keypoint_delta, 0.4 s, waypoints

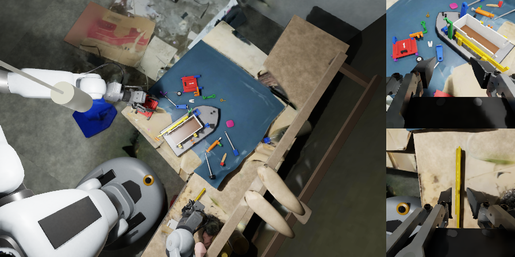R 14 1042 -242, 19 95 25, 79 0 -62, 26. L -176 947 242, 76 65 -10, -15 2 -99, 59. Camera 1087, 0 99 13, 100 0 0

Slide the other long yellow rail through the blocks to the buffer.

R505529506504500495497499501 L500500500499500496501500505
